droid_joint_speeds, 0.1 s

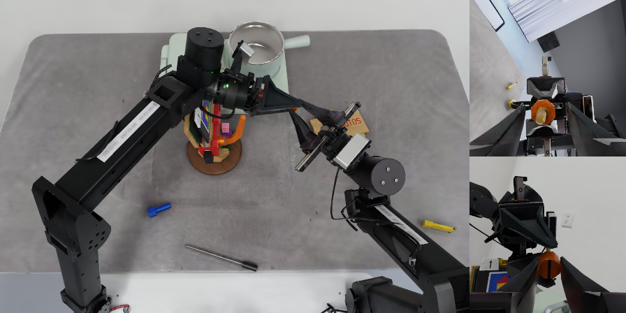R joints 9 74 31 73 -42 3, 334 -135 331, 57 74 35, 70 -67 25, 22. L joints -36 115 111 -19 63 -47, 339 -122 336, -15 -97 -17, -40 -10 91, 40. Camera -12 -12 873, 42 -1 -91, -1 -100 0

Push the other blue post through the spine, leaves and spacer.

[0.00, 0.02, 0.00, -0.05, 0.00, 0.00, 1.00, 0.02, 0.00, 0.01, -0.02, 0.09, 0.02, 0.54]
